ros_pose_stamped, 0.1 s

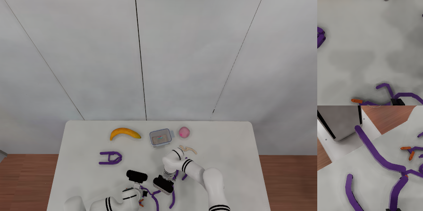R 315 -65 63, -18 11 -98, 50 86 1, 12. L 288 59 63, 26 -6 -96, -25 -97 -1, 5. Camera 67 -22 1351, 50 -1 -87, -1 -100 1
right_pose: {position: {x: 0.3148, y: -0.0654, z: 0.0632}, orientation: {x: -0.259, y: -0.960, z: -0.031, w: 0.101}}
right_gripper: {position: 0.0116}
left_pose: {position: {x: 0.2879, y: 0.0591, z: 0.0628}, orientation: {x: 0.983, y: -0.127, z: 0.133, w: 0.014}}
left_gripper: {position: 0.0054}

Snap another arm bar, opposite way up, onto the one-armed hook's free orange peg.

right_pose: {position: {x: 0.3136, y: -0.0620, z: 0.0632}, orientation: {x: -0.257, y: -0.960, z: -0.035, w: 0.102}}
right_gripper: {position: 0.0000}
left_pose: {position: {x: 0.2882, y: 0.0566, z: 0.0637}, orientation: {x: 0.983, y: -0.127, z: 0.135, w: 0.017}}
left_gripper: {position: 0.0000}
